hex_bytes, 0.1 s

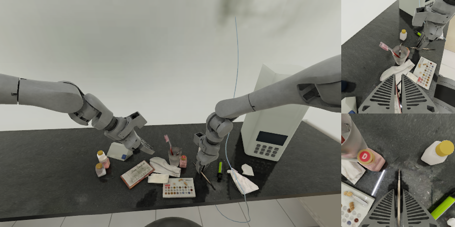R 168 634 486, -6 99 12, 89 0 47, 18. L -89 477 475, 49 82 30, 53 0 -85, 15. Base. Camera 650, 0 50 86, 100 -1 0

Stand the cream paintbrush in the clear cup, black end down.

8057F87F7800800800E3F800800800800800800DFF800800800
